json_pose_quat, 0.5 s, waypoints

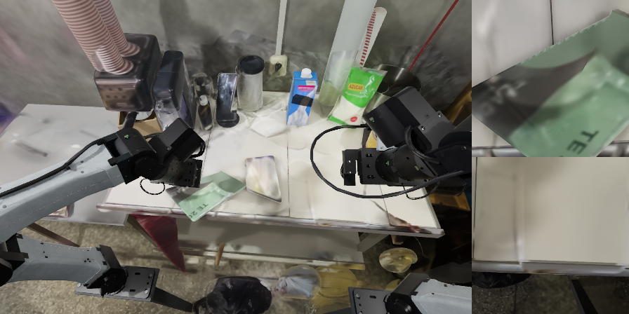R 219 -235 425, 45 2 -89, 5 -100 1, 98. L 246 191 327, 46 1 -89, -3 -100 -2, 74. Camera -77 -1 868, 58 9 -81, 9 -99 -4
{"right": {"position": [0.219, -0.235, 0.425], "rotation": [0.003, -0.973, -0.025, -0.230], "gripper": 0.098}, "left": {"position": [0.246, 0.191, 0.327], "rotation": [0.007, -0.972, 0.018, -0.235], "gripper": 0.074}}

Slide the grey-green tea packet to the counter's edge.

{"left": {"position": [0.253, 0.172, 0.323], "rotation": [0.008, -0.971, 0.000, -0.239], "gripper": 0.075}}
